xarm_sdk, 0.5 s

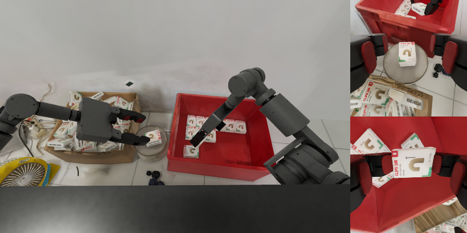R 556 -132 161, 2 28 -96, -71 68 18, 58. L 549 161 259, 18 -72 -67, -98 -20 -4, 106. Base. Camera 138 1 968, 57 0 -82, 0 -100 -1
right.set_servo_cartesian([556.1, -132.2, 161.0, 169.2, 12.0, -135.9])
right.set_gripper_position(466)
left.set_servo_cartesian([548.6, 161.2, 259.0, -176.3, -47.9, -81.1])
left.set_gripper_position(850)
base.move(0.0, 0.0, 0.0)

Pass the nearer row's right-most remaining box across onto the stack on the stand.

right.set_servo_cartesian([540.0, -77.1, 234.3, 157.6, 8.9, -162.7])
right.set_gripper_position(378)
left.set_servo_cartesian([548.7, 161.1, 259.1, -176.2, -47.9, -81.1])
